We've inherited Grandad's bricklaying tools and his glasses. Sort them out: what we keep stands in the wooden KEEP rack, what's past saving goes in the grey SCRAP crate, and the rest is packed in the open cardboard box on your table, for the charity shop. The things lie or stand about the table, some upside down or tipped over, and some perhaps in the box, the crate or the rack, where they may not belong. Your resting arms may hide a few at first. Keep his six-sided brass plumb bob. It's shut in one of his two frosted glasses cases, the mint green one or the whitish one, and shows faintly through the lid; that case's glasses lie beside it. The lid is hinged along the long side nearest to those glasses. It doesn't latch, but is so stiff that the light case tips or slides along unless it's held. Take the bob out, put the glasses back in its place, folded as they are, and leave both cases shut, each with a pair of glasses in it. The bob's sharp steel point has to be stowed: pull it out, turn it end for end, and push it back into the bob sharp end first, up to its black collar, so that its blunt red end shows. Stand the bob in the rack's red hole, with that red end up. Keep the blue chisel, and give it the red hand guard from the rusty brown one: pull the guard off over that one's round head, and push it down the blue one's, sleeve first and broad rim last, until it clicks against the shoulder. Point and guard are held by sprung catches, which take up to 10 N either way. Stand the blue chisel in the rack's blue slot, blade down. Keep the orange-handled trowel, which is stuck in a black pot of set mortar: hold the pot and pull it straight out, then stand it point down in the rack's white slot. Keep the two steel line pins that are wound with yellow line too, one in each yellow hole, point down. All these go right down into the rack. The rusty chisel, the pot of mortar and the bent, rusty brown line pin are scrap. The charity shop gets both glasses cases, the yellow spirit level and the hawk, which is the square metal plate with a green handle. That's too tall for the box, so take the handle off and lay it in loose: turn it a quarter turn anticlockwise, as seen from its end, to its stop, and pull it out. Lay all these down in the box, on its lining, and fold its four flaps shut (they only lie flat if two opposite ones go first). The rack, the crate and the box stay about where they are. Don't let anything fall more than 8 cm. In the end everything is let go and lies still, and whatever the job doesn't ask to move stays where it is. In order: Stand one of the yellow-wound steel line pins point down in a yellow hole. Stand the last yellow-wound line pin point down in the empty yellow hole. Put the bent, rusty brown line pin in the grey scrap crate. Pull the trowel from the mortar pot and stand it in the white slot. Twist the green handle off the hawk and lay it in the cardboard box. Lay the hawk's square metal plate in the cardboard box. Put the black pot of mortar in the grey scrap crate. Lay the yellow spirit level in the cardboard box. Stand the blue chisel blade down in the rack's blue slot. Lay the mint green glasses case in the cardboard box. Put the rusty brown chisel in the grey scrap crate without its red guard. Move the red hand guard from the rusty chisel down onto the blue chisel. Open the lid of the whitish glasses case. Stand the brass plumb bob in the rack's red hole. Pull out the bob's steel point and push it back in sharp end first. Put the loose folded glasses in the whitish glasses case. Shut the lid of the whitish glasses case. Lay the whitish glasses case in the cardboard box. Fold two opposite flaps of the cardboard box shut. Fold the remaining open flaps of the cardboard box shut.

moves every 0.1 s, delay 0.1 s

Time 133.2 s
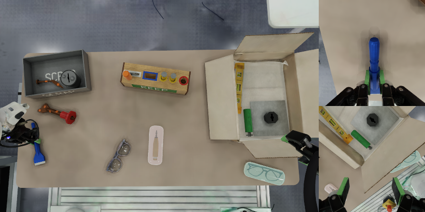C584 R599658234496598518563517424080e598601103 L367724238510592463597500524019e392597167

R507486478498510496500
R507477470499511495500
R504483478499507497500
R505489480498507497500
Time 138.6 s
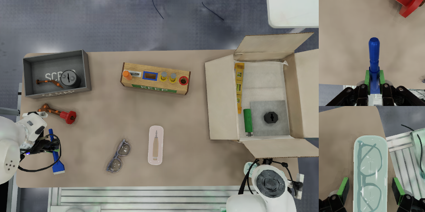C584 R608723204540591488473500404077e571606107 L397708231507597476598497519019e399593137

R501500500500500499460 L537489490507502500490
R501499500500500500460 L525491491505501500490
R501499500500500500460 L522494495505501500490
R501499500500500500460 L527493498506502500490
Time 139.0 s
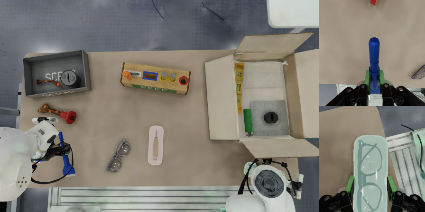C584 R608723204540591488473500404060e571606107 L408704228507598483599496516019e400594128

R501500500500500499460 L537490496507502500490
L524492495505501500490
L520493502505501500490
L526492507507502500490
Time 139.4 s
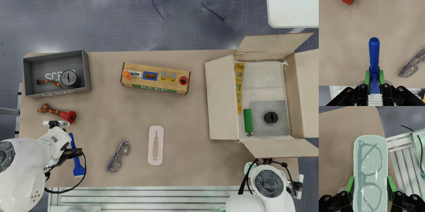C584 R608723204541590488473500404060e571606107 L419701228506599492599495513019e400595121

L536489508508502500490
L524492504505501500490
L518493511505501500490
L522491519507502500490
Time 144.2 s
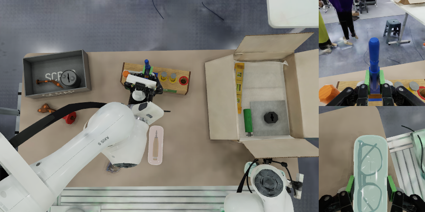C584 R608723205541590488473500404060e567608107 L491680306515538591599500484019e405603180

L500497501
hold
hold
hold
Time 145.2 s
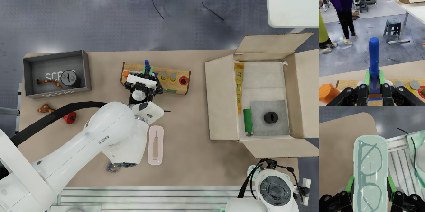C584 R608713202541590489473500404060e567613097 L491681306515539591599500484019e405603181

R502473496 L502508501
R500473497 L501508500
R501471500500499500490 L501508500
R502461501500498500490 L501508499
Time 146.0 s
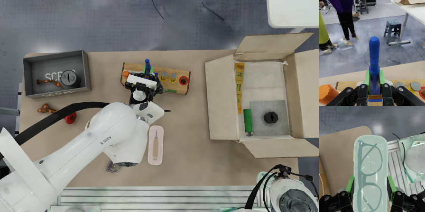C584 R608691201541591490475500403060e567619089 L491681306515538591599500484019e405604181

R502473500 L500508499
R503475500 L501508499
R503470500500499499490 L501508499
R502460500500498499490 L500508499
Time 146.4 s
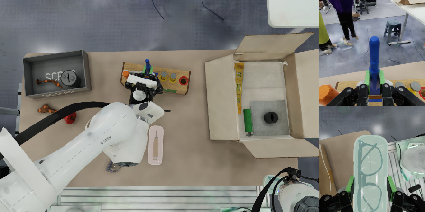C584 R607679201541591490477500403060e567620089 L491681306515538591599500484019e405604182

R502473499 L500508499
R503476503 L500508499
R504470506500499499490 L500508499
R503461507499498500490 L500508499
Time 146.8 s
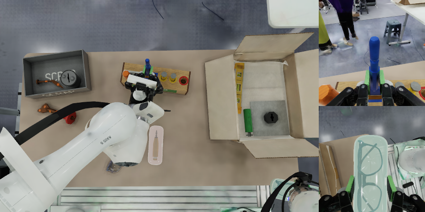C584 R608665202542591492480501402060e567619090 L491681306515538591599500484019e405604182

R502474504 L500508499
R504484516499499499490 L500508499
R505486528 L500508499
R505483534500499499490 L500508499
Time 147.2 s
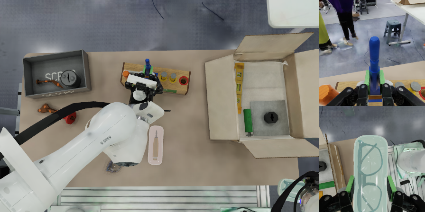C584 R608657206542591492482500402060e568615094 L491681306515538591599500484019e405604182

R506495533500499500490 L500508498
R505508533 L500508498
R505515534500499499490 L500508499
R505508525 L500508499
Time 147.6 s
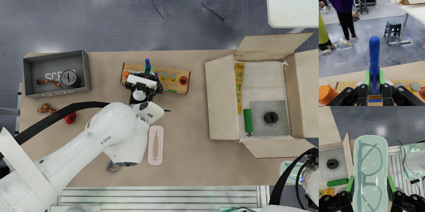C584 R608657219541591493485500401060e569608105 L491681306515538591599500484019e405604182

R505508524500499499490 L500508498
R503512527 L500508498
R504519534500498499490 L500508498
R506512525 L500508498
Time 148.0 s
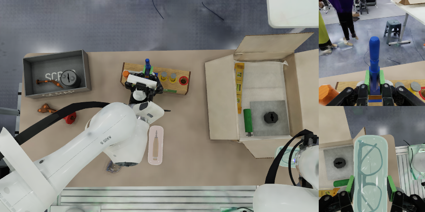C584 R609664232542591494487499401060e572603115 L491681306515538591599500484019e405604182

R505509524 L500508498
R503511527500499499490 L500508498
R505518535 L500508498
R507513525500499500490 L500508498
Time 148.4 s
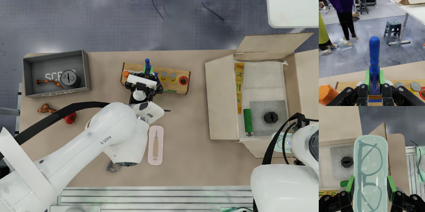C584 R610668240542591495489499401060e575599123 L491681306515538591599500484019e405604182

R504510524 L500508498
R502512527501499499490 L500508498
R504518535500499499490 L500508498
R507513526 L500508498
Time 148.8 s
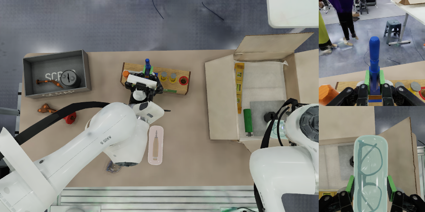C584 R610674251542591496491499400060e580596134 L491681306515538591599500484019e405604182

R505510524501499499490 L500508498
R503512527501498499490 L500508498
R504519535 L500508498
R506513526 L500508498
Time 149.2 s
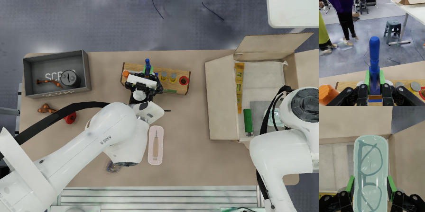C584 R611680261542590497494500400060e587595145 L491681306515538591599500484019e405604182

R505510525501499500490 L500508498
R503511526501498499490 L500508498
R503518535500498499490 L500508498
R506514527 L500508498
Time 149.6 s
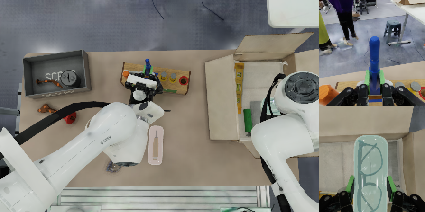C584 R612686272542591498496500400060e598596157 L491681306515538591599500484019e405604182

R505511524 L500508498
R502510526501499499490 L500508498
R503518534501498500490 L500508498
R507515526 L500508498
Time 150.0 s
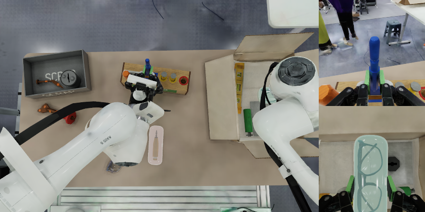C584 R613693285542591499499500400060e610601170 L491681306515538591599500484019e405604182

R505511523 L500508498
R502511526500499499490 L500508498
R503520534 L500508498
R507517526500499500490 L500508498
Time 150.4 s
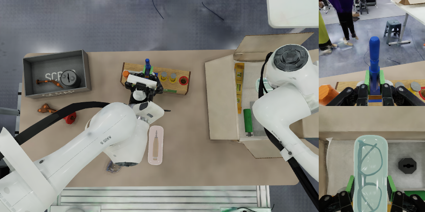C584 R613699295542591499500499400060e616608181 L491681306515538591599500484019e405604182

R506513523 L500508498
R503513524501499499490 L500508498
R504523531500499499490 L500508498
R505519524 L500508498
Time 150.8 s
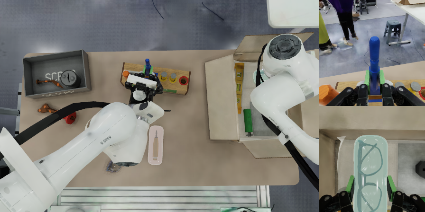C584 R614705303542591501502500400060e618614189 L491681306515538591599500484019e405604182

R504516510 L500508498
R502515501 L500508498
R503521501e498503503 L500508498
R503518504e498504504 L500508498
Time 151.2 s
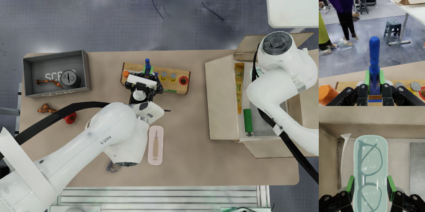C584 R614712307543590500502499400060e619620195 L491681306515538591599500484019e405604182

R502513503 L500508498
R501510501 L500508498
R503511502 L500508498
R503508502 L500508498
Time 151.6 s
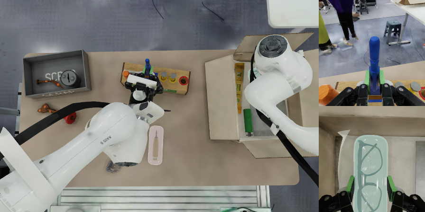C584 R614717307542591500502499400060e618621196 L491681306515538591599500484019e405604182

R502507502 L500508498
R502507502 L500508498
R502510502 L500508498
R503508502 L500508498
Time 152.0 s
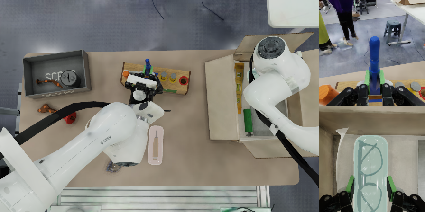C584 R614719307542591500502499400060e618621197 L491681306515538591599500484019e405604182

R502504502 L500508498
R502502502 L500508498
R502501502 L500508498
R503501502 L500508498
R503501502 L500508498
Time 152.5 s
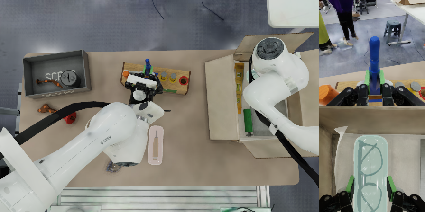C584 R615720307543590500502499400060e619622197 L491681306515538591599500484019e405604182

R502502502 L500508498
R501502501 L500508498
L500508498
L500508498
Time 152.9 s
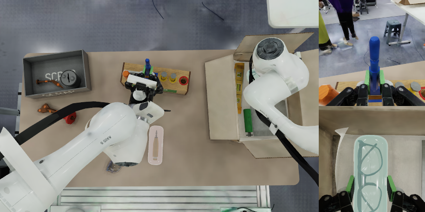C584 R615721307543590500502500400060e619622197 L491681306515538591599500484019e405604182

L500508498
L500508498
L500508498
L500508498
R500500500500499500514 L500503498
R500500500500499500509 L500498498
R499489500500500500509 L501497498500500500490
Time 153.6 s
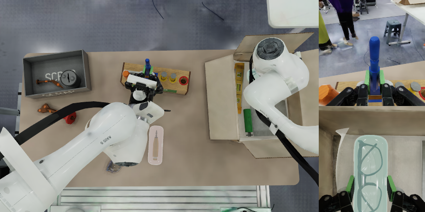C584 R615721308543590501503500400063e619622197 L491681306515538591599500484019e405604182

R499480499 L501497499502500500490
R500477498 L501497500504500499490
R500488498 L501497500
R500493499 L500498500
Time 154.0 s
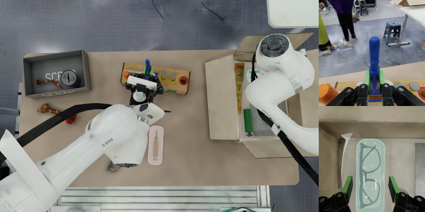C584 R615713308543590501502500400069e618620195 L491681306516536592599499484019e405604181

R499492499 L500497501
R499489499 L500497501
R499490498 L500498500
R499493499
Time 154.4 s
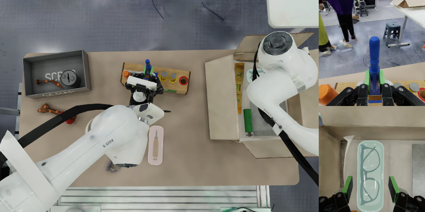C584 R615710308543590501502500400069e618619195 L491681306516535592599499484019e405603181

R500493499
R500492499
R499493498
R499496498
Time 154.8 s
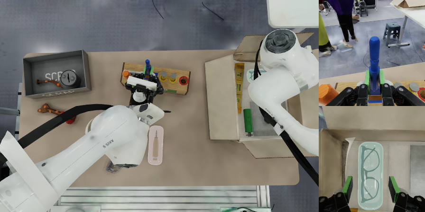C584 R615707308543590501502500400069e617619194 L491681306515535592599499484019e405603181

hold
hold
hold
hold
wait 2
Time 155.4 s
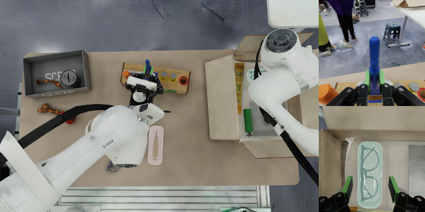C584 R615707308543590501502500400069e617618194 L491681306515535592599499484019e405603181

L500502500
L500504500
L500506501
L501507501
L501505502
L501502501
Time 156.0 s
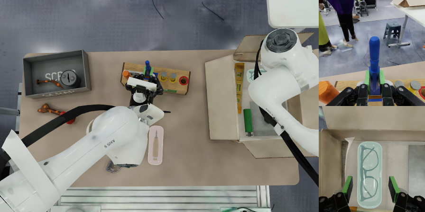C584 R615707307543590501502500400069e617618194 L491683306515535592599500484019e405604182

hold
hold
L500512501
L500522501
L500521501
